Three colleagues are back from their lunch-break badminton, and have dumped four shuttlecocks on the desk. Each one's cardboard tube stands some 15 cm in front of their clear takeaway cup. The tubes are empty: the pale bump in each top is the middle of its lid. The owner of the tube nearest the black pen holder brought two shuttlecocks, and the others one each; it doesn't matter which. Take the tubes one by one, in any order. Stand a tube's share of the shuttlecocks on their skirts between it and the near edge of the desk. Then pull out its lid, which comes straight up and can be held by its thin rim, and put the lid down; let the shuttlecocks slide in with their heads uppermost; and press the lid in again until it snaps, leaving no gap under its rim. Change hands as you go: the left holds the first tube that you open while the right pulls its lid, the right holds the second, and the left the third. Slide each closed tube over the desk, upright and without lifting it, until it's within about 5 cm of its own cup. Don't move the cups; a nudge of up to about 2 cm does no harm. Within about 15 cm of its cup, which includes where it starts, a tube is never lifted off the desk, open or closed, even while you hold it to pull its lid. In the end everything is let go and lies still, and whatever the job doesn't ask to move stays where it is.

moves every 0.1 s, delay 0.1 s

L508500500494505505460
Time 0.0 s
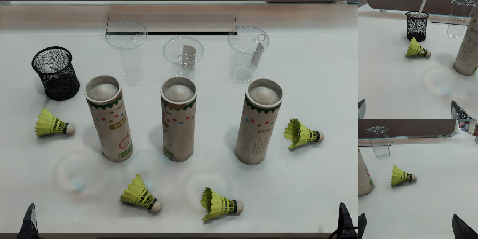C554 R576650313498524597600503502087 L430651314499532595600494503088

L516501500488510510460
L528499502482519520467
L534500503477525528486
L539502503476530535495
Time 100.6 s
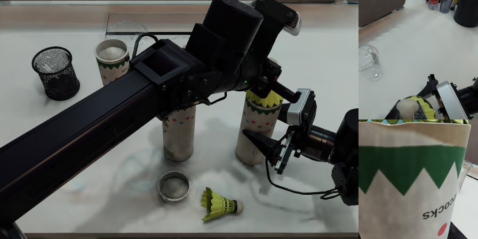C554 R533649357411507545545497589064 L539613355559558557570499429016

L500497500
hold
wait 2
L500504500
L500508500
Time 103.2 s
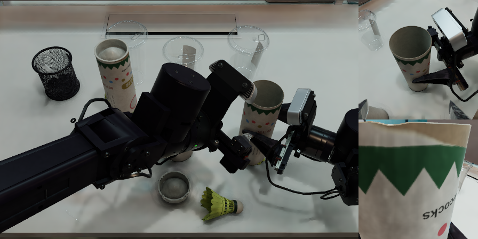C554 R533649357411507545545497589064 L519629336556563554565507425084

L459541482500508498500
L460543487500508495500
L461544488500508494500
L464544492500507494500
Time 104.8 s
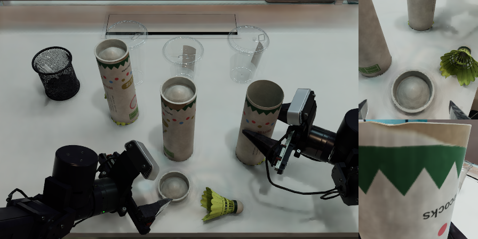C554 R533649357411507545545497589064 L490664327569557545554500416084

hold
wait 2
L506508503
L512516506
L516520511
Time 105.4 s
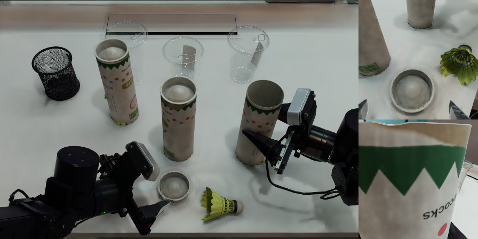C554 R533649357411507545545497589064 L491666327569558544554500416084

L519519515
L516515514
L512511511
L506503508
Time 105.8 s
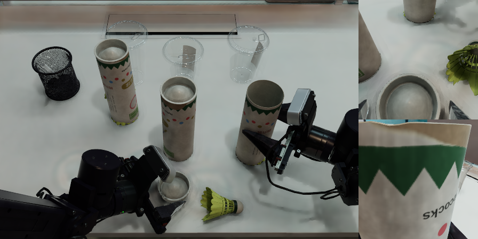C554 R533649357411507545545497589064 L497674331569558543553500415084

L502500505
L501498503
L500499503
L500499503
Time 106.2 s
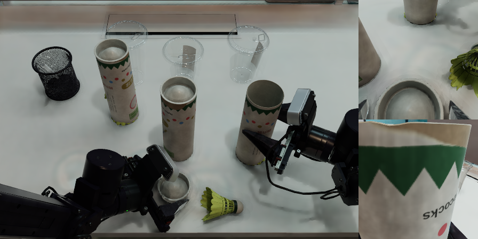C554 R533649357411507545545497589064 L498675332569558544554500416084

L500499503
hold
hold
hold
hold
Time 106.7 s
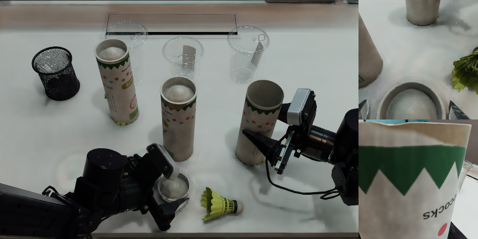C554 R533649357411507545545497589064 L498674332569557545554501416084

L500500500500500500460
L500501500500500500460
L500500500500500500460
L500500499500500500460
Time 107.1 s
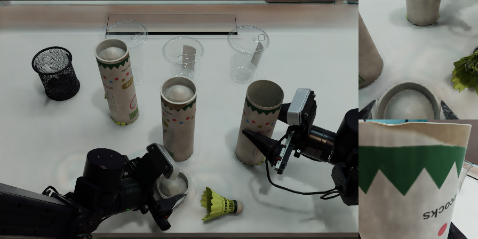C554 R533649357411507545545497589064 L498674333569557545554501416066

L500501499500500500460
L500501499499500500460
L501490499
L502479499
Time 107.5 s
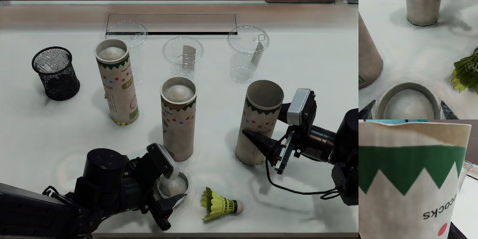C554 R533649357411507545545497589064 L498674333569557545555501416066

L511460501501498500490
L518450501501495500490
L523443501501493500490
L524442502500492501490
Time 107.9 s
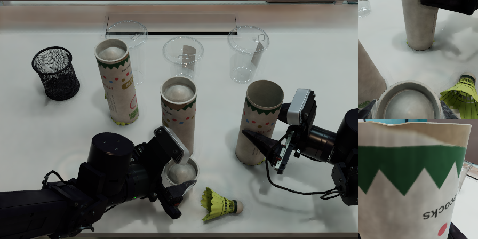C554 R533649357411507545545497589064 L504658333568556548557502418066

L525442505499492501490
L526442507499491501490
L527445512499492501490
L529448517499493501490
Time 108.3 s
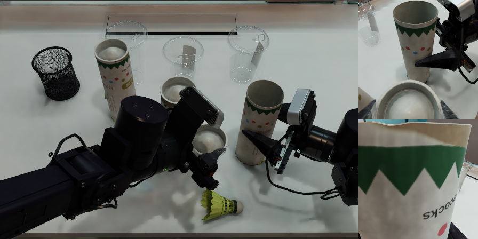C554 R533649357411507545545497589064 L514637335564555554563503422066

L533460526497494501490
L537467531496495501490
L538487533496497501490
L536501533496498501490
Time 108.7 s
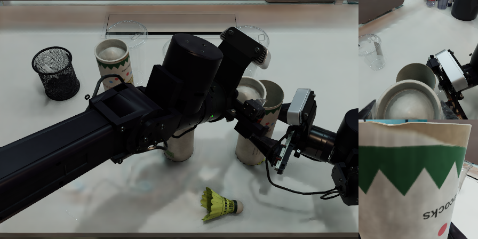C554 R533649357411507545545497589064 L531617347561554558569501427066

L523514522497499501490
L510517510
L503507503
L501500502
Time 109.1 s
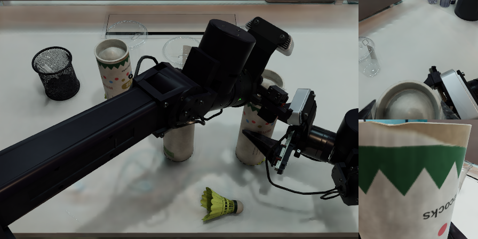C554 R533649357411507545545497589064 L538622354559558556569500428066

L500498501
hold
L500498501
L500497501
L500498501
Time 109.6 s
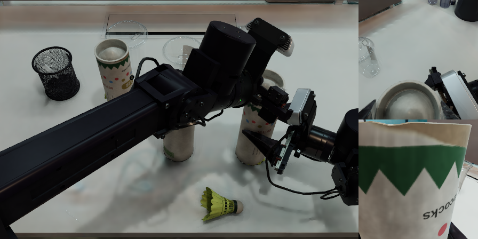C554 R533649357411507545545497589064 L539623355559557557569499428066

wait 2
L500502500
L500506500
L500510499
L500511500
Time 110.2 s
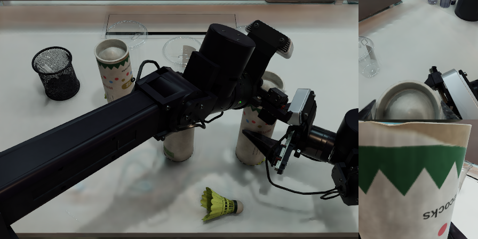C554 R533649357411507545545497589064 L539624355559557557569499428066

L499508500
L499507499
L498506498
L498506498
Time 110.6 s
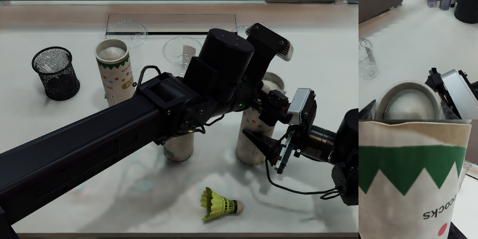C554 R533649357411507546546497589064 L540625355561555558569499428066

L498506498
L498507498
L498506498
L498506499
L498506499
L499506498
L499505498
L499505499
L499504500
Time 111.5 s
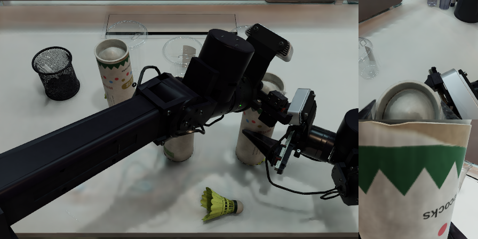C554 R533649357411507545545497589064 L539625355560555557569499428066

L499504500
L499504499
L499503499
L499502500
L502492503502499498490
